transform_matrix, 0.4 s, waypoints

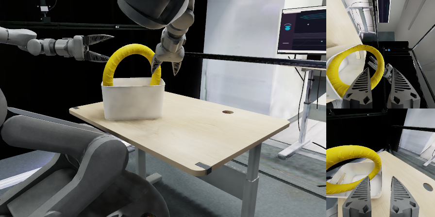R 575 -15 195, 40 64 -65, 81 -59 -8, 81. L 450 177 282, 57 -82 -1, 0 -1 100, 83. Camera -164 -785 353, 66 69 -28, 72 -69 0
right matrix: 0.433 0.806 0.404 0.575 0.492 -0.587 0.643 -0.015 0.755 -0.080 -0.651 0.195; gripper: 0.081
left matrix: 0.823 -0.001 0.569 0.450 0.569 -0.009 -0.823 0.177 0.006 1.000 -0.007 0.282; gripper: 0.083

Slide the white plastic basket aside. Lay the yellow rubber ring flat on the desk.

right matrix: 0.402 0.820 0.406 0.580 0.530 -0.570 0.627 -0.015 0.746 -0.037 -0.664 0.194; gripper: 0.082
left matrix: 0.818 -0.007 0.575 0.460 0.575 -0.003 -0.818 0.165 0.008 1.000 0.001 0.283; gripper: 0.085
